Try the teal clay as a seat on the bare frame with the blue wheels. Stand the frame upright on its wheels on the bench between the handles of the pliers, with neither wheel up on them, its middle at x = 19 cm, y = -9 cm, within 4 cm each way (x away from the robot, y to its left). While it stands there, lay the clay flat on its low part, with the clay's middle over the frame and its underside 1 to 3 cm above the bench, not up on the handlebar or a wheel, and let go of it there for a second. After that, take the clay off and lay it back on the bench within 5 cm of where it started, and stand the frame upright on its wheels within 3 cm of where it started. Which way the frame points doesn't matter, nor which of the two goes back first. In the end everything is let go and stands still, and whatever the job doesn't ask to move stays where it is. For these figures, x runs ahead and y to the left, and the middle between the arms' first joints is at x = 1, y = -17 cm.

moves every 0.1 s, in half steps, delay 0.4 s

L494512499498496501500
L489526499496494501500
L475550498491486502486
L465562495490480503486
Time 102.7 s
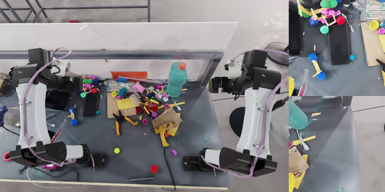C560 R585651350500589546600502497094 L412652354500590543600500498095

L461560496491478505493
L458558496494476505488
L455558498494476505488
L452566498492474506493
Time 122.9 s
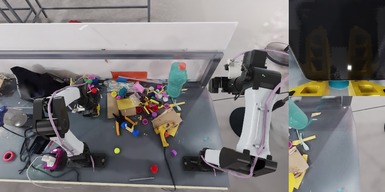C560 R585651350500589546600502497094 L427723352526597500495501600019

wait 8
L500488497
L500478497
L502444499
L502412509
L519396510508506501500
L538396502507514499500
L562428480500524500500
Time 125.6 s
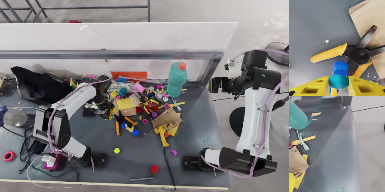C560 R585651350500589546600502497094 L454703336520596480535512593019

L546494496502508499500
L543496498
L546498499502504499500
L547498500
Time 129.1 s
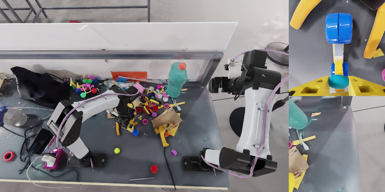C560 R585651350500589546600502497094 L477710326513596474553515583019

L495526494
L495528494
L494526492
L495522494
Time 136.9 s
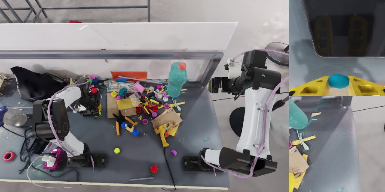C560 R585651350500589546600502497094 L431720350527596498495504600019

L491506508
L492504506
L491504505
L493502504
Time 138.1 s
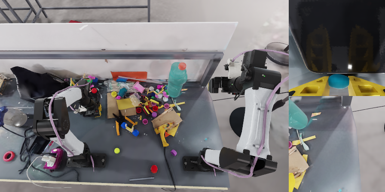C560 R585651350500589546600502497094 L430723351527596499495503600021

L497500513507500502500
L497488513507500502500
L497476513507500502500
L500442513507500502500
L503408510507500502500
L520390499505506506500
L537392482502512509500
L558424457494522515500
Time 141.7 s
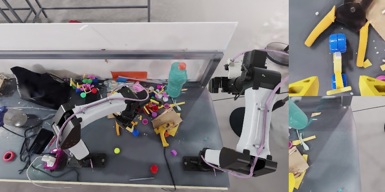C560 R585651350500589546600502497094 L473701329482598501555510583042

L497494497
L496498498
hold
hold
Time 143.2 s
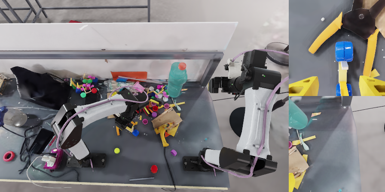C560 R585651350500589546600502497094 L470705328477597500552513584042

L499538508
L499534506
L499530506
L498528504
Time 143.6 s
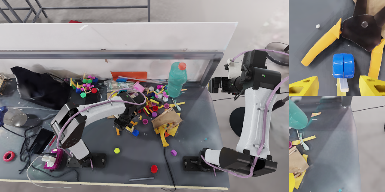C560 R585651350500589546600502497094 L468712329479598500553511584042

L497528503
L496528501
L496524501
L496518501
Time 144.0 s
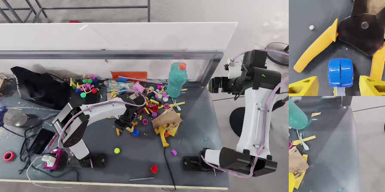C560 R585651350500589546600502497094 L468716330479598501553510584042

L497514503
L496512501499502498495
L493512501500502500495
L492512499500502500494
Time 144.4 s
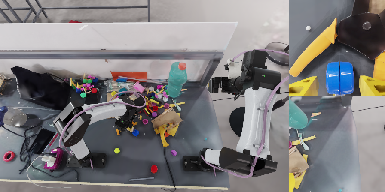C560 R585651350500589546600502497094 L468718330480598501553510584042

L494508499500502500494
L498504501500502500494
L501500504500502497494
L500500503500500500494
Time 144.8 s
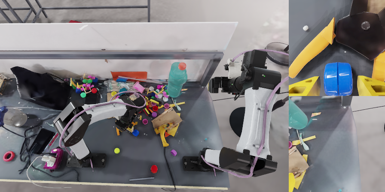C560 R585651350500589546600502497094 L468719330480598501553510584037

L500500500500500500494
L500500497500500500494
L500500497500500500495
L500500497500500500495
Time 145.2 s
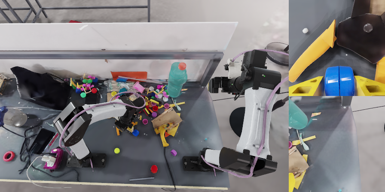C560 R585651350500589546600502497094 L468720330480598502554510584029

L500500497500500500507
hold
hold
hold
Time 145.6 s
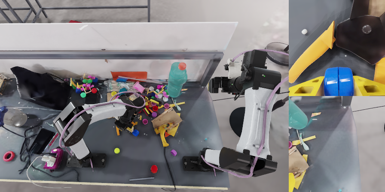C560 R585651350500589546600502497094 L468720330480598502554509584027

L497488500
L497474500
L480446504500502500500
L462416511500506500500
L441418523502512499500
L425438528502518499500
L411464524498524501500
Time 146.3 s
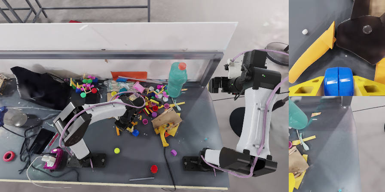C560 R585651350500589546600502497094 L467719330480598501554510583027

L435482512497524503500
L438486512497526503500
L436486519500526500500
L419486525502528499500
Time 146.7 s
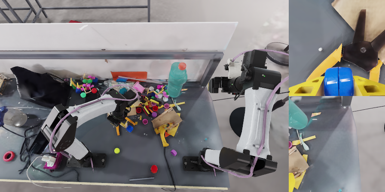C560 R585651350500589546600502497094 L458710334482598503556508583027

L439486524504522499500
L445486527504526499500
L442488530506528498500
L426488535506528498500
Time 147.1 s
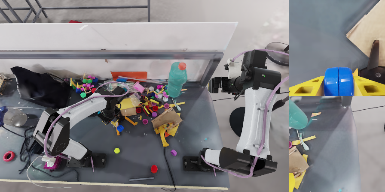C560 R585651350500589546600502497094 L446709335481598501562512577027

L445486530507524499500
L447486533507526499500
L440486534507528499500
L422486538506528498500
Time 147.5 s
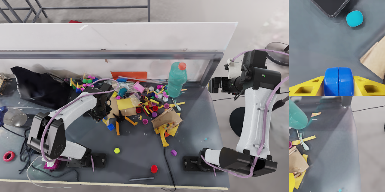C560 R585651350500589546600502497094 L435709338481598501568512572027

L445486530509524498500
L447486533509528498500
L444486539510530497500
L426484543509528495500
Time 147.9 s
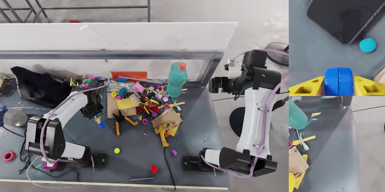C560 R585651350500589546600502497094 L424708341481598502573513567027

L448484540510524497500
L450484546510528497500
L444484551510530497500
L425482557512528495500
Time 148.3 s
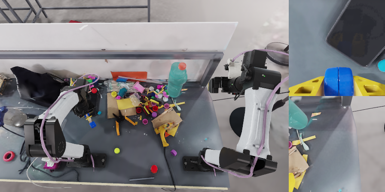C560 R585651350500589546600502497094 L413708343482598503579513560027

L444482551512522495500
L445488553513526497500
L441494554512528498500
L431498554512528498500
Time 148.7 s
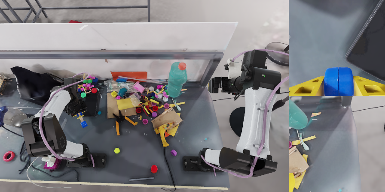C560 R585651350500589546600502497094 L402708345483599503584513553027

L445512550513522500500
L470520545514518499500
L486526540514514499500
L491526533513508497500
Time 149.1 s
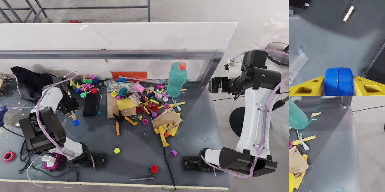C560 R585651350500589546600502497094 L392709348485599503588512546027

L494524528512506498500
L496518527512504498500
L496516527512502498500
L498512525512502498500
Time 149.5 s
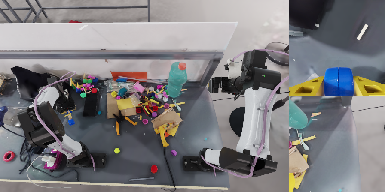C560 R585651350500589546600502497094 L387713350485599505591512540027

L496512524512502498500
L498514523512502498500
L498514523509502498500
L498508523509502498500
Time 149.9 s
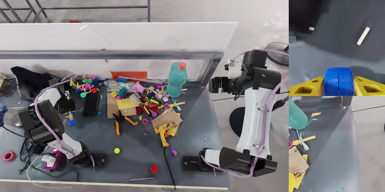C560 R585651350500589546600502497094 L386717351485599506591511539027

L496502524509502498500
L496500524510502497500
L498500523510502497500
L498500523510502497500
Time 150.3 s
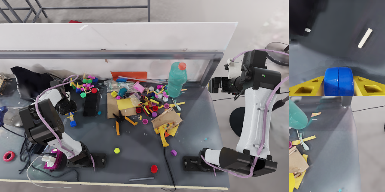C560 R585651350500589546600502497094 L387719351485599506591511539027

L498500523509502498500
L498500523509502498500
L498500520509500498500
L498500517507500499500
L500500513
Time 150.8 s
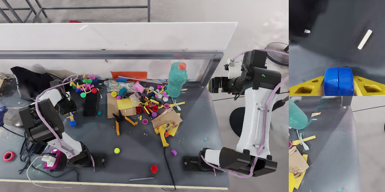C560 R585651350500589546600502497094 L386720351485599507591511539027

L501500507
L501500504
hold
hold
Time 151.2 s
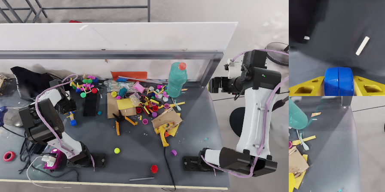C560 R585651350500589546600502497094 L386720353485598510592510539027

L503500500499500498514
L503500500499500498512
L502498499500500500507
L497492500
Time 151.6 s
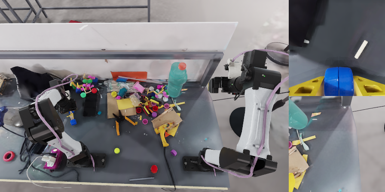C560 R585651350500589546600502497094 L386720354485598511592509539027

L497492500
L497492500
L499480498
L500468500
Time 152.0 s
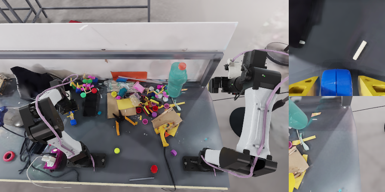C560 R585651350500589546600502497094 L386721354487599510592508539039

L502436499501500502508
L504406499501500502508
L508388491501500502522
L515388477497498500518
L519416469493498498515
L520444468492498496506
L516474472490498498500
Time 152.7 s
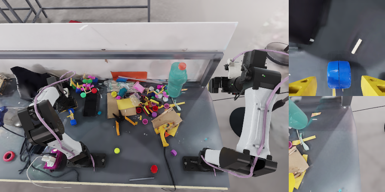C560 R585651350500589546600502497094 L386712355486598512592508539050

L512488480493498498500
L507490489
L502490496
L502488499
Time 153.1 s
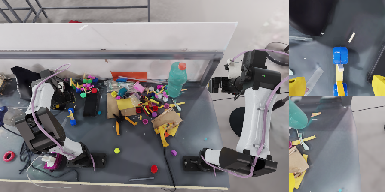C560 R585651350500589546600502497094 L387699353486598513592508539069

L502488499
L500490500
L499492498
L499496498
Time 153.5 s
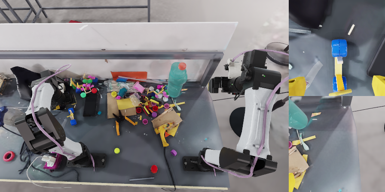C560 R585651350500589546600502497094 L388699352487599510592508539069

hold
hold
hold
hold
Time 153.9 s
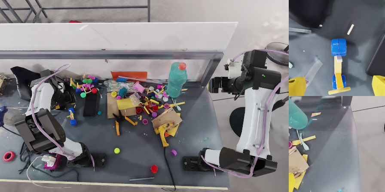C560 R585651350500589546600502497094 L388697352487599511592508539069

hold
hold
hold
hold
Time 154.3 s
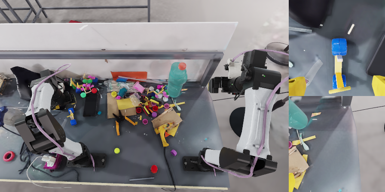C560 R585651350500589546600502497094 L388697351487599511591508540069

hold
hold
hold
hold
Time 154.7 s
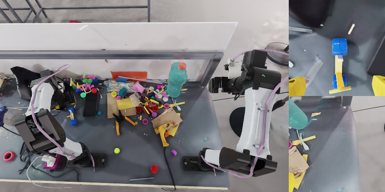C560 R585651350500589546600502497094 L388697351486598511591508540069

hold
hold
hold
hold
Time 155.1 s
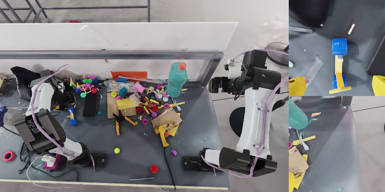C560 R585651350500589546600502497094 L388697351486598511591508540069

done
